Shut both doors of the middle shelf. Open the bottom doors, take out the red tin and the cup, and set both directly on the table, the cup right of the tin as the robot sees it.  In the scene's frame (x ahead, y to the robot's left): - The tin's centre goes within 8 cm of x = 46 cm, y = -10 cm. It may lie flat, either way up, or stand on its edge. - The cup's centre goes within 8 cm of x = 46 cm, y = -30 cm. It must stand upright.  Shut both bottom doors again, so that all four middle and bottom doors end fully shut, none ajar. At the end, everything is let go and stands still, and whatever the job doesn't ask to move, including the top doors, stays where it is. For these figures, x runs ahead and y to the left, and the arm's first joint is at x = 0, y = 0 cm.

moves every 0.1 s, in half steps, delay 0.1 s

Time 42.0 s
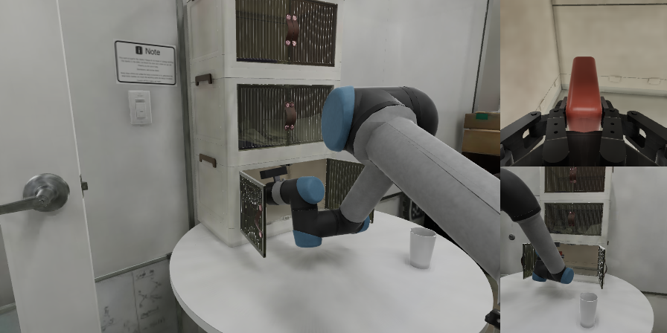C512 R499584510441530575578500562033

hold
hold
hold
R499504499
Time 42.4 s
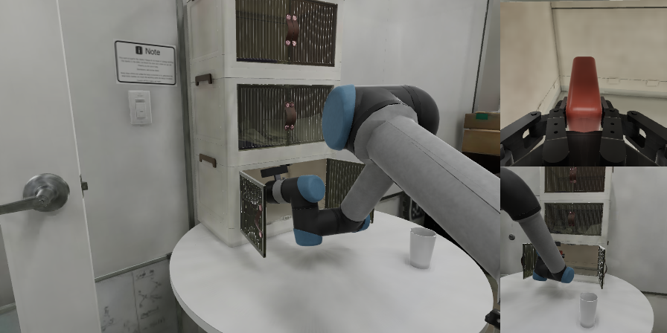C512 R499584510441530575579500562033

R499504499
R499504499
R499504499
R499504499
R499504499
R499504499
R516500476497502497490
R533498454494504495490
R561490415490510491490
R587482387485514490490
R608478363485530490490
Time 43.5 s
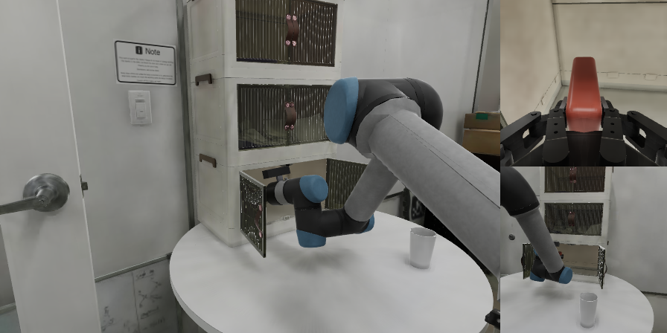C512 R502584505443533575579500561033

R618476348484542491490
R616480351488558492490
R609482356491568495490
R598486365493576496490
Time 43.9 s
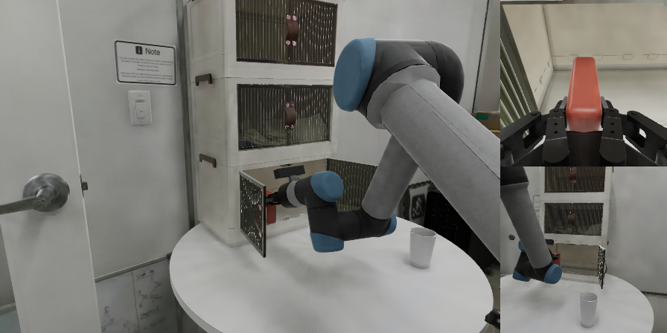C512 R515583488456540580588500547033

R591488373496578499490
R587490377497580500490
R586492379499582499490
R585496380500582500490
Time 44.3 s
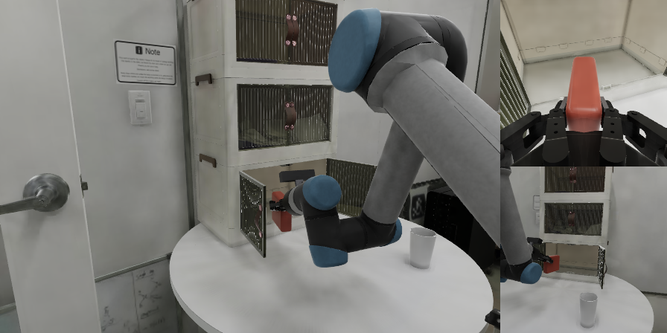C512 R528583471488544589599500513033

R585500377501582499490
R585504377501582499490
R584508374503582500490
R584510374503582500490
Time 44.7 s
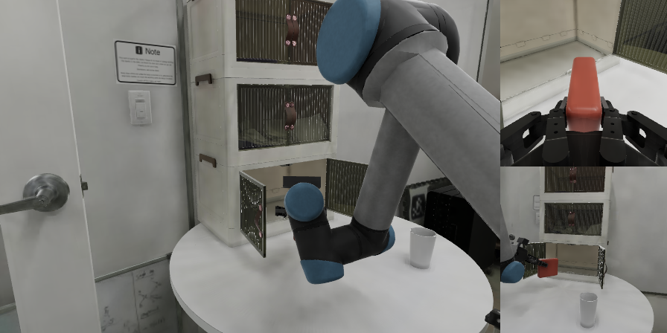C512 R537584458516545588599499483033

R583514373504582498490
R584516372504582498490
R584516372505582497490
R582524375505578497490
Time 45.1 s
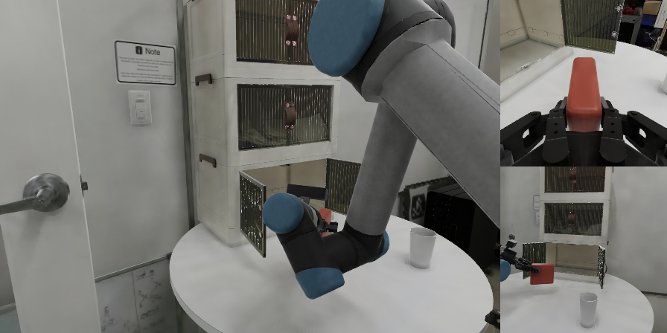C512 R547587443545545577587499450033

R580532376505576497490
R565546400505558497490
R552558420504542498490
R535562445504526498490
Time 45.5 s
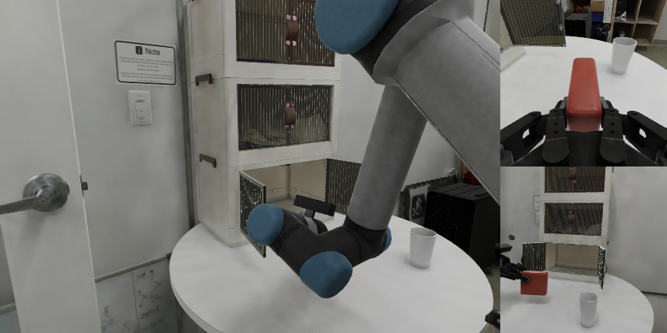C512 R556591429567544560567499426033

R522566463503514500490
R514552478501506499490
R508538485
R504522493
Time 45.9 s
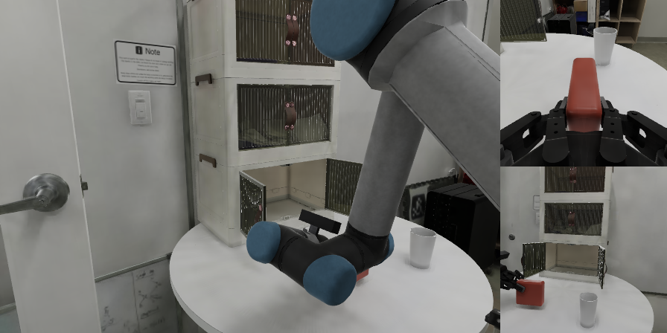C512 R559598424572543555561500421033

R501512496
R501506499
R501504499
hold
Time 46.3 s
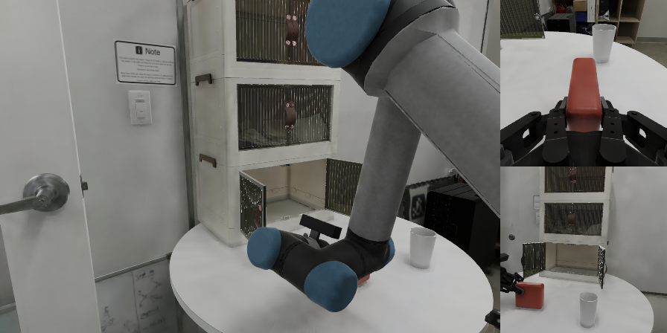C512 R560600423572542555561500421033

hold
hold
hold
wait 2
R500500500500500500532
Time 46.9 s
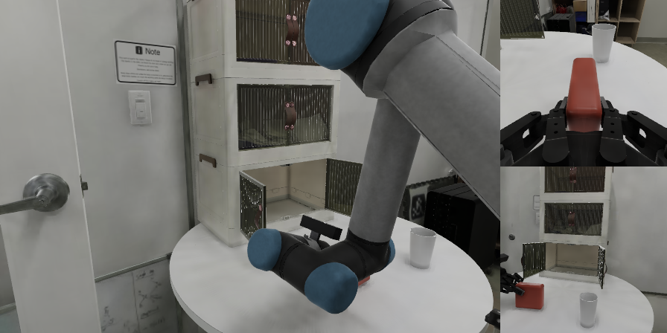C512 R560600423572542555561500421033

R500500500500500500532
R490472496500500500532
R481446491500500500532
R464408484500498500524
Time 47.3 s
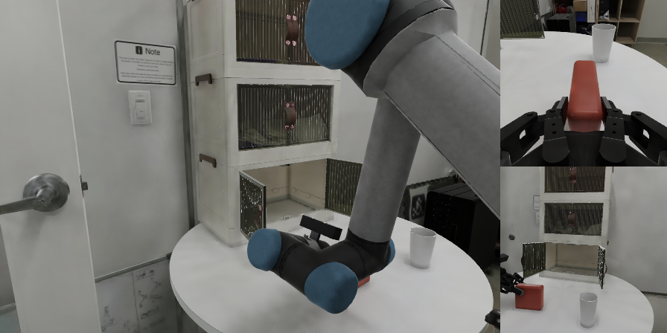C512 R560599423572542555561499421054

R449378479500494503510
R419364477497474503488
R395358477496456504488
R373366478495438506479
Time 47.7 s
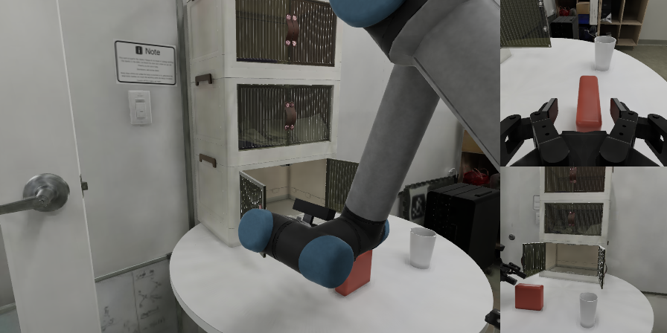C512 R554588421570543558564499423063

R358376479493424507479
R353394488493416507478
R350408495495410506479
R350426506496406504479
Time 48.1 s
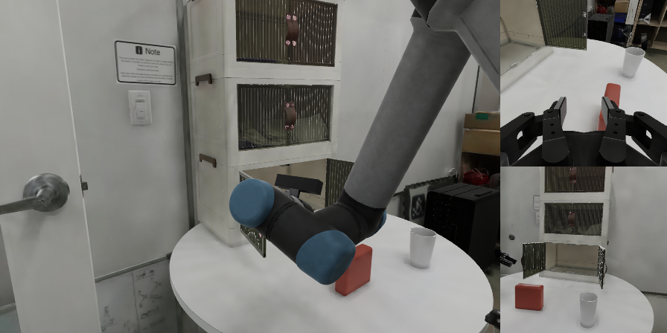C512 R536572418546547575585499448042

R352442516499406504479
R354458526501404501480
R358470534504404501481
R362482541504408501481
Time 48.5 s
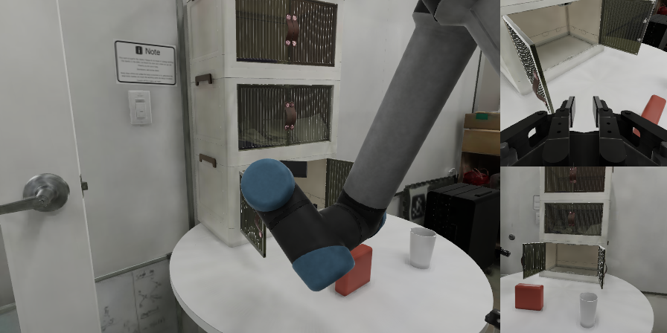C512 R518567421513549586599500485021

R368488546506412500483
R389492568507430501487
R411496589510446501488
R450500611511472502500
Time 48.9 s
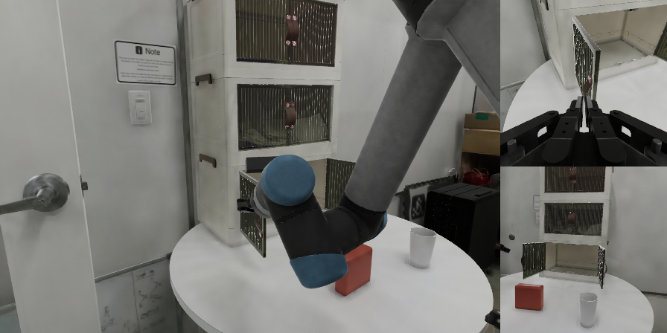C512 R503565427483547586598500519004

R482504626511492502500
R524504615509502502500
R554504599507506501500
R595502592506504502500
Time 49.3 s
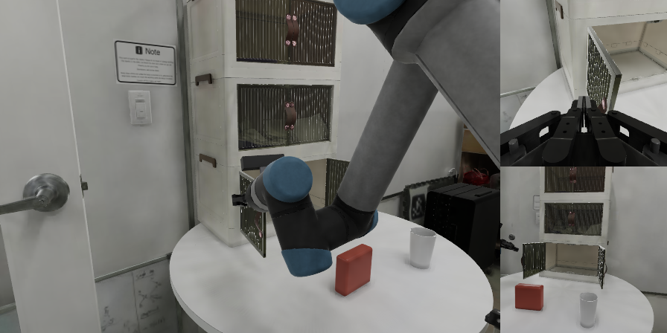C512 R501566439479544587597500523001

R626500590
R644500609
R654500625504500501499
R637498650
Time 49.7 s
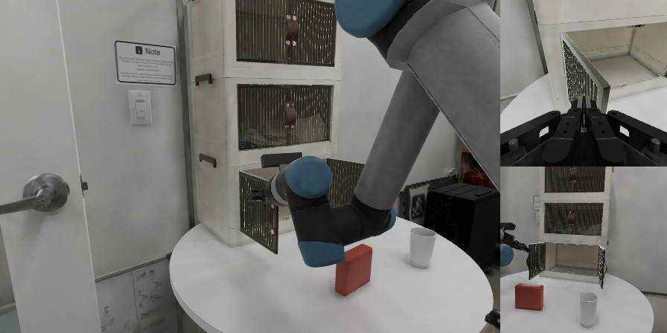C512 R514566450480542588598500522001

R620498673504498501499
R584498692506490502499
R556498705506482502499
R525500701506476502499
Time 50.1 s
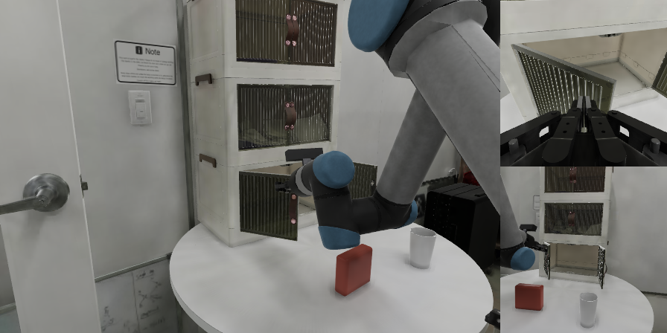C512 R529566473478540589597500524001

R503500695504474501499
R492500663504474501499
R484500636503478500499
R486500597501484501499
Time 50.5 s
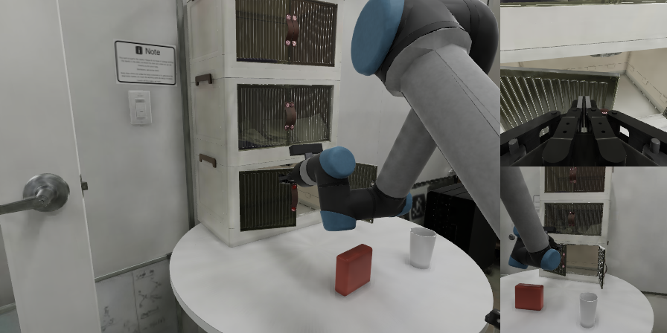C512 R529566492469538587594500533001

R489500567501490501499
R493500542
R497500524
R499500513
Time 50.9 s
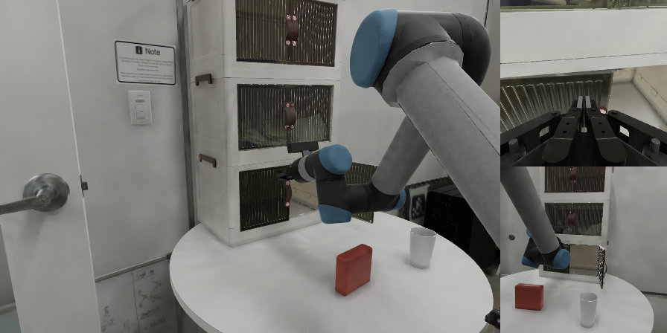C512 R528566501465538586592500538001

R502500507
R502500504
hold
hold
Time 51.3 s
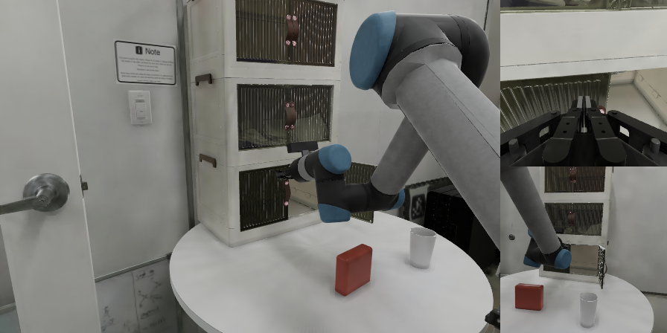C512 R527566503464537586592500539001

hold
R529500488
R557500478499500499499
R608498457497500497499
R649492440
R684488425497500497499
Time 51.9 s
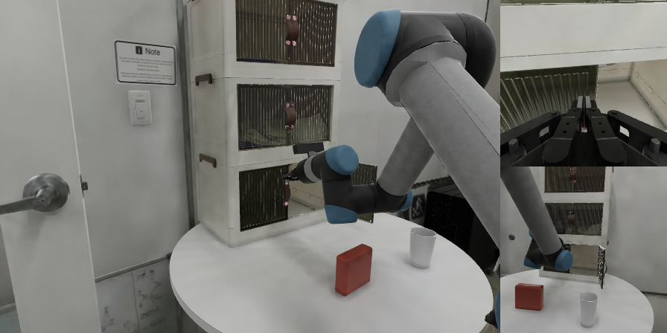C512 R534567501464539585592500539001

R706486415496500499499
R718486410494500498499
R724484407
R726484411494500498499
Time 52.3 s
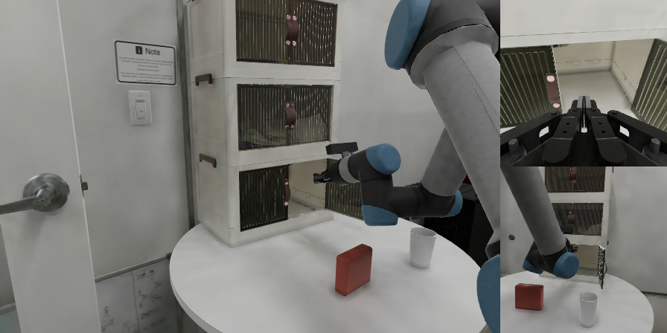C512 R558567492465541584592500539001

R729484417
R726486449496498496499
R725486478496496496499
R713488531496492496499
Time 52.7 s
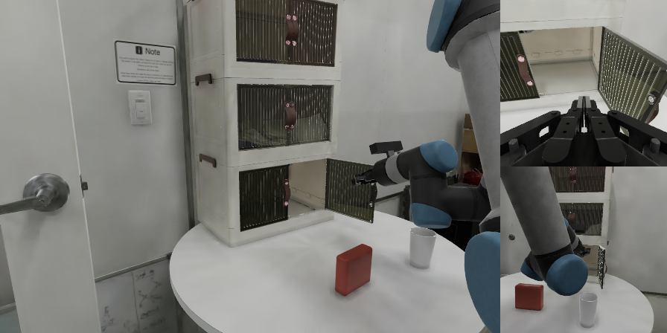C512 R585566483465544583592500539001

R704488574496488496499
R673490603497486497499
R648490620499486499499
R583496614501486501499
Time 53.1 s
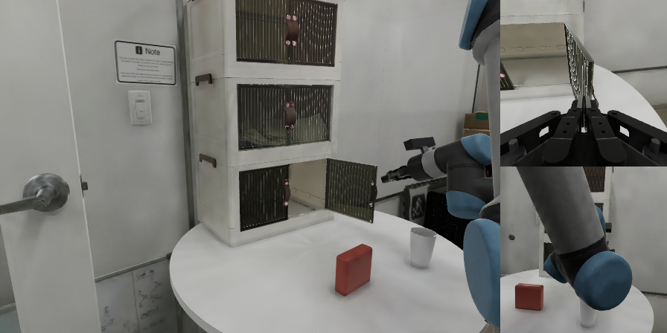C512 R612565492461546580590500544001

R528500605503486503499
R471504575506486502499
R429506550507488504499
R406506510506490502499
